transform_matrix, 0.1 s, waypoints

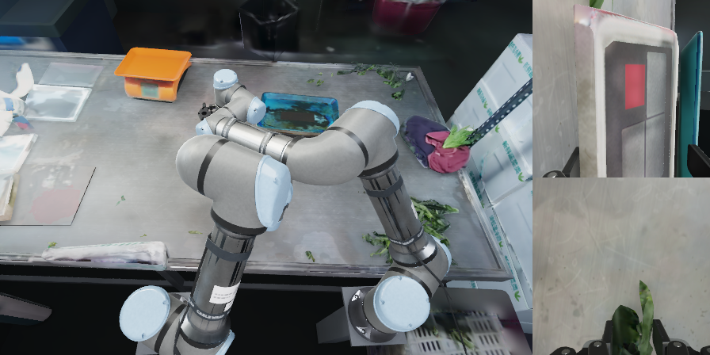R 634 150 52, -1 6 -100, 99 11 0, 38. L 569 -63 90, 89 -12 -44, 44 -6 90, 88. Camera -104 41 935, 54 -4 -84, -4 -100 2
right matrix: -0.107 0.994 -0.007 0.634 0.992 0.107 0.063 0.150 0.063 -0.001 -0.998 0.052; gripper: 0.038
left matrix: 0.133 0.438 0.889 0.569 0.991 -0.059 -0.120 -0.063 0.000 0.897 -0.442 0.090; gripper: 0.088

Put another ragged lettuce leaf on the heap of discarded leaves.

right matrix: -0.112 0.994 -0.005 0.636 0.992 0.112 0.051 0.153 0.052 0.000 -0.999 0.066; gripper: 0.037
left matrix: 0.134 0.452 0.882 0.569 0.991 -0.061 -0.120 -0.064 0.000 0.890 -0.456 0.091
